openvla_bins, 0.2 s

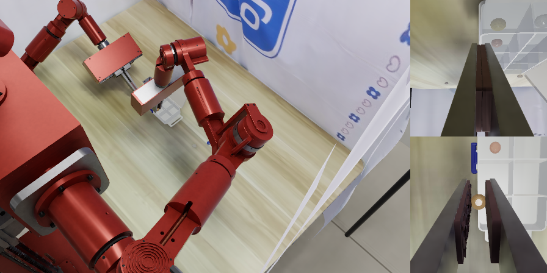R -144 -88 1173, -19 31 93, 73 -59 35, 9. L -204 -130 1227, 56 80 23, 73 -60 33, 0. Camera 1024, 0 -51 -86

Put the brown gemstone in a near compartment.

128 127 127 128 128 128 14 128 128 128 128 128 128 0
